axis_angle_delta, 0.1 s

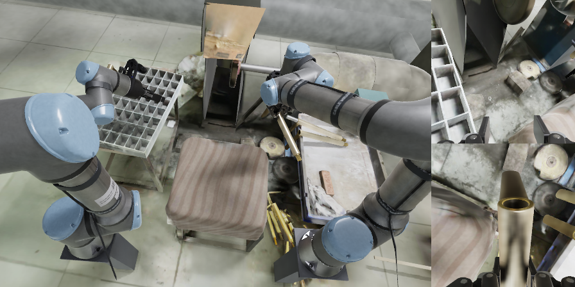R 504 -269 235, -7 -3 -100, 42 -91 -1, 28. L 521 237 289, 43 -53 -74, -56 -79 24, 50. Camera -198 -26 1033, 57 2 -82, 6 -100 3

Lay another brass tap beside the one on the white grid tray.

right position: -0.2 8.7 0.7; rotation: 0.00 0.02 -1.00 26.3; gripper: 0.0
left position: -3.5 -9.8 1.1; rotation: 0.15 -0.09 -0.99 6.7; gripper: 5.0
